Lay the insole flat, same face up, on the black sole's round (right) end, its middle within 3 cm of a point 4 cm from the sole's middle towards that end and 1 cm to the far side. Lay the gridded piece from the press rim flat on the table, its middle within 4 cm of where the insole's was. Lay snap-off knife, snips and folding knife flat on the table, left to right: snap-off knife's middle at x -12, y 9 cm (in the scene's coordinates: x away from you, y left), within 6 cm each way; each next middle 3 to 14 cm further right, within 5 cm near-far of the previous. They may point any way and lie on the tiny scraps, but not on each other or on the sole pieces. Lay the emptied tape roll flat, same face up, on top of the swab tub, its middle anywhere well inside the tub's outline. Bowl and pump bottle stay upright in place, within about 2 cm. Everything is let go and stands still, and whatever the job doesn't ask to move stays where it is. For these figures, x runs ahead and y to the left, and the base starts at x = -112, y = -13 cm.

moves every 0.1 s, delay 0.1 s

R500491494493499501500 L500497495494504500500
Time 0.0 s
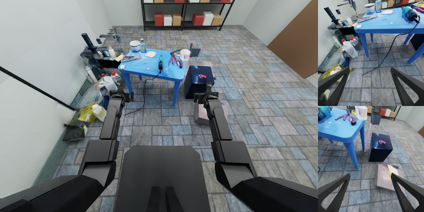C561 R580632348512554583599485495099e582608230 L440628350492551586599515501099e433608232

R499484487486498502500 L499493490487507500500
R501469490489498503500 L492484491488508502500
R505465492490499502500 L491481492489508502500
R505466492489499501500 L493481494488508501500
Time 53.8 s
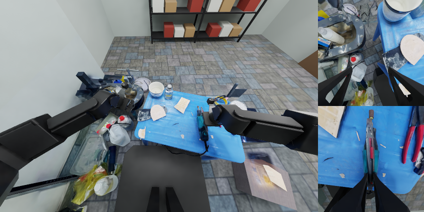C560 R568624292502600508600498500014e630557266 L454620322517591539592500461086e387567254

R460501488499489502500e474518521
R461500486499489502500e473518520
R461502485498490501500
R462502484498489500500
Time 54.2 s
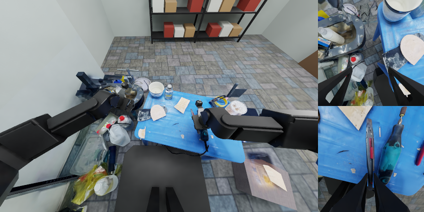C560 R554624288500600507599499513014e620562275 L454620322517591539592500461086e387567254

R461499490500489501500
R462500487499489501500
R463501487500489501500
R463500488500489501500
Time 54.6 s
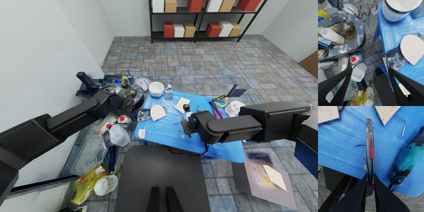C560 R540624284499600507597499526014e606565286 L454620322517591539592500461086e387567254

R464501488499490500500
R463501490500490500500
R463501490500490500500
R465502490500490499500
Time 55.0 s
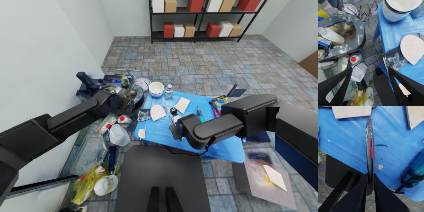C560 R526624279497600506592501539014e591567294 L454620322517591539592500461086e387567254

R466507491501489499500
R467511491501488500500
R477522493500494499500
R487527496
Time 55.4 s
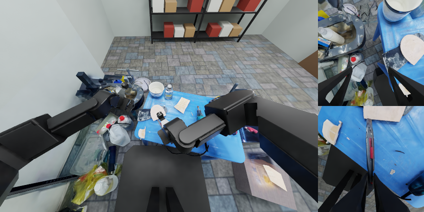C560 R514625275495600506586501551014e577569298 L454620322517591539592500461086e387567254

R494525494
R496520496
R495517500
R497516499
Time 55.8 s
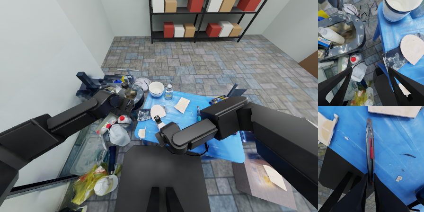C560 R511634274497600506585499553014e575574294 L454620322517591539592500461086e387567254

R498513500
R499511500e505512489
R500510500e506512488
R502510497
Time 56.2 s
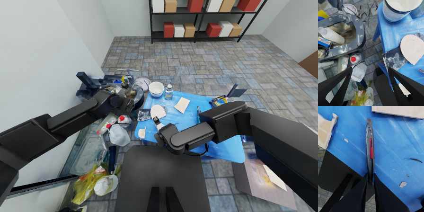C560 R510638275496600508584500554014e576578291 L454620322517591539592500461086e387567254

R501508499
R499508501
R500510499
R501508498499501500520
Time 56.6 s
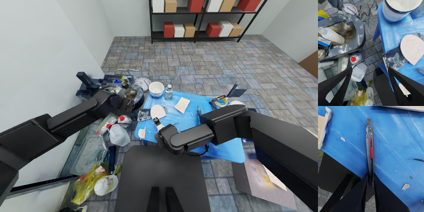C560 R510640275496600507585500553014e577580289 L454620322517591539592500461086e387567254

R501505499499501500520
R501503499499501499514
R500503499
R500503499
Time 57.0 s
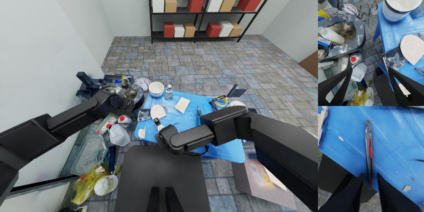C560 R510641275496600507584500553033e578580288 L454620322517591539592500461086e387567254

R499502499
R499501498
R499501498
R500501498
hold
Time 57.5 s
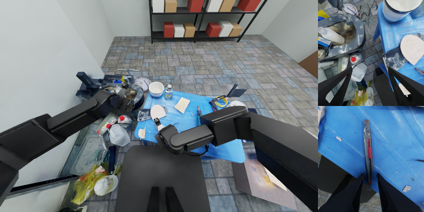C560 R510642275496600507585499553033e578580288 L454620322517591539592500461086e387567254

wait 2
R500486500
R500471501
R501462505501498502500
R504461509502497503500
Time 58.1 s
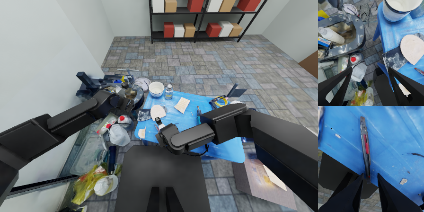C560 R512637274498600505586499550033e578577291 L454620322517591539592500461086e387567254

R515470511501492501500
R525477515501487500500
R534486520501488498500
R534491520500490499500
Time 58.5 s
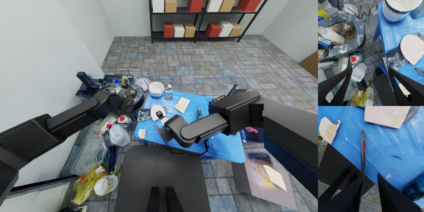C560 R517626279496600505579500562033e584567296 L454620322517591539592500461086e387567254

R531494523500491500500
R532495525501492500500e538466499
R532496527502492499500e534464499
R534496527503490498500
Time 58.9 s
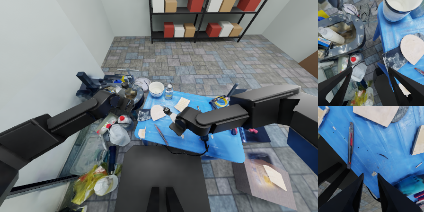C560 R528625286494600503567502574033e601556295 L454620322517591539592500461086e387567254

R536500524501492497500
R538501523500492497500
R536500525501492498500
R538500524501493497500
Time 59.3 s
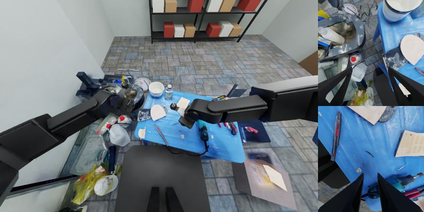C560 R539624294494600503553501585033e612545293 L454620322517591539592500461086e387567254

R537500524501492497505
R536500525501492497505
R537500525501493497500e518482488
R538500525501492497500e516484488
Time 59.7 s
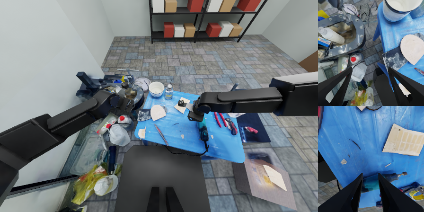C560 R551624302496600502540500592037e619536289 L454620322517591539592500461086e387567254

R536499527502492498500
R535497531503493498500
R536497529502493498500
R539500525501492497500
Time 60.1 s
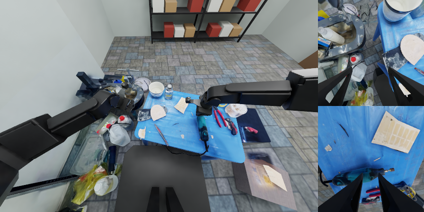C560 R563624310495600501525500597037e624530286 L454620322517591539592500461086e387567254

R540500526502492497500
R538499526502493497500
R538499525501492497500
R538499525501492498500
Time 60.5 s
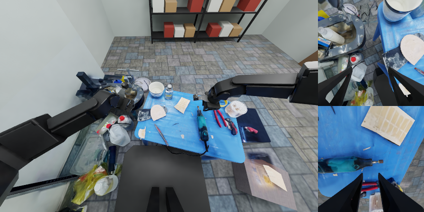C560 R575625318496600501509500600037e625526286 L454620322517591539592500461086e387567254

R538498526501493497500e502496499
R538498525501492497500e500497500
R532497528502493500505
R534498525501492498505
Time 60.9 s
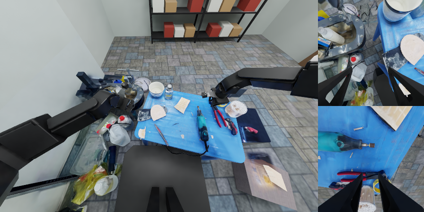C560 R588625326497600500494500600037e625524286 L454620322517591539592500461086e387567254

R531496527502491498500
R530494528502492498500
R531496526501492498500
R532498523501491498500
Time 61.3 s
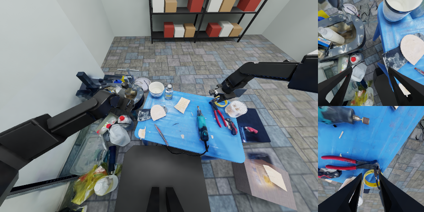C560 R600625335497600500479499598040e622523289 L454620322517591539592500461086e387567254

R521498515501495498500
R519499512500495498500
R517501513500491499500
R520501515501492497500e493504506
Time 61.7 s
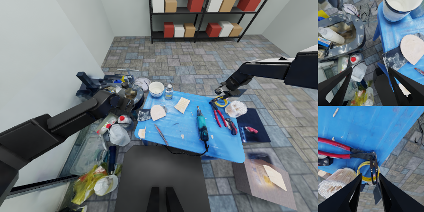C560 R608626340497600500468499595040e619523292 L454620322517591539592500461086e387567254

R514499510500495497500e499505501
R505503506
R502509503
R504509504
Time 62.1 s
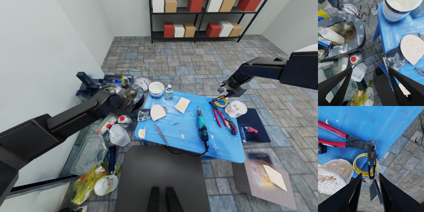C560 R613626344500600500462500593040e617524293 L454620322517591539592500461086e387567254

R505507504
R506507502
R506507501
R507508500e499508500
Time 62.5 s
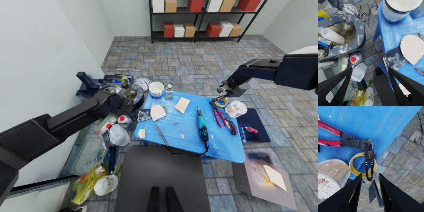C560 R614629346499600501462499593040e616527294 L454620322517591539592500461086e387567254

R505506500e500508499
R500504500
R499499502
R499498503
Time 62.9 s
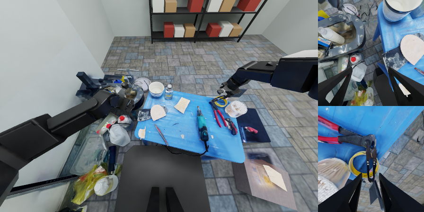C560 R616631346500600500462500593040e615529294 L454620322517591539592500461086e387567254

R499498502
R499498502
R498499502
R499499502
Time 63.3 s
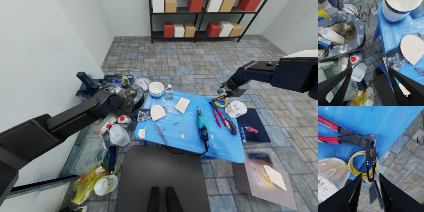C560 R616631346500600500462500593040e615529294 L454620322517591539592500461086e387567254

hold
hold
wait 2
R498509499
R495518498501499500500
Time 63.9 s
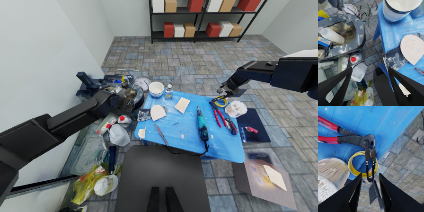C560 R616631346500600501462500592040e615530295 L454620322517591539592500461086e387567254

R494520495
R497516493
R501507499499501500495
R501503500499501500495
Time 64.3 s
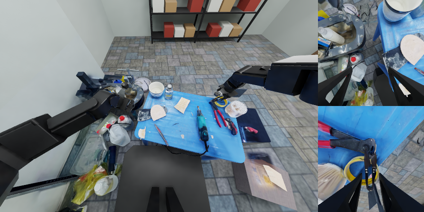C560 R614637346500600501461499592040e613533295 L454620322517591539592500461086e387567254

R501502499500500500492
R501502497500500500492
R501502496499500500492
R501502496499500500492
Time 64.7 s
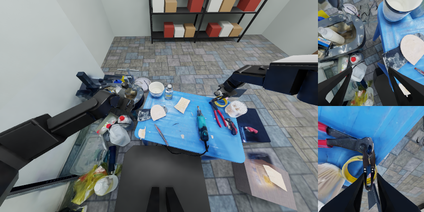C560 R614637347500600502461499592029e613533296 L454620322517591539592500461086e387567254

R501502497500500500492
R501502497499500500492
R501502497499500500495
R501502498500500500495
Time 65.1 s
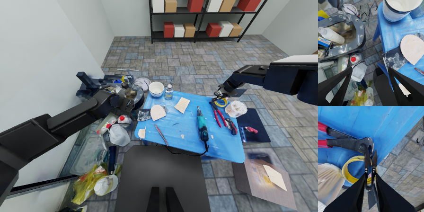C560 R614637347500600501461499592024e613533295 L454620322517591539592500461086e387567254

R500491498500500500506
R501479497
R500469501
R498462509
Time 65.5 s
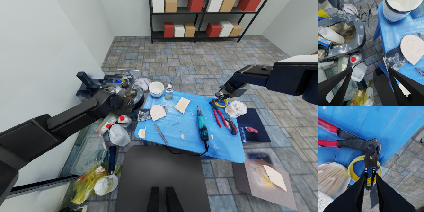C560 R615636343502600499461502592024e614532294 L454620322517591539592500461086e387567254

R495474510502499502500
R494488507
R497495505
R498495504
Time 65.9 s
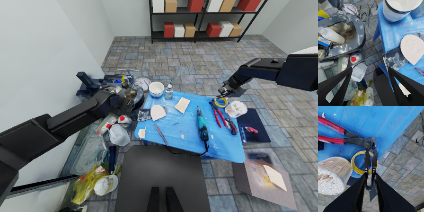C560 R615627345501600500461500592024e617526293 L454620322517591539592500461086e387567254

R498495504
R498496504
R498496503
R499496503
R499497503
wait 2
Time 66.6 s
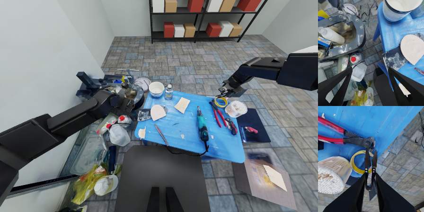C560 R615627346501600500461500592024e618526293 L454620322517591539592500461086e387567254

hold
R488499493501505500500
R476499485501510500500
R465500479500510503500
R468505474498511503500
R469504475499510502500
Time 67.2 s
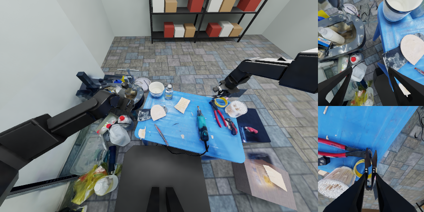C560 R606625341502600502475499597024e622527289 L454620322517591539592500461086e387567254

R470502478500510501500
R470501477499510502500
R470502476499510502500
R471502476499510501500
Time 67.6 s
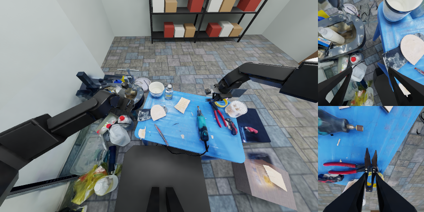C560 R594625334501600502493499600024e626532284 L454620322517591539592500461086e387567254

R469502474499509501500e507514488
R468502474499509502500e506515489
R466502473499510503500
R469501475499510501500
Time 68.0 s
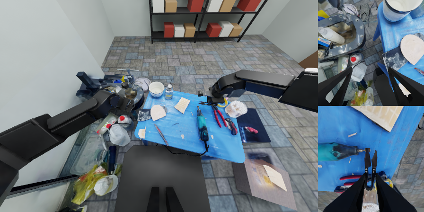C560 R583625327501600502508498600024e627535281 L454620322517591539592500461086e387567254

R468500474499510502500
R467501473499509502500
R466500473498509502500
R465500474498509502500
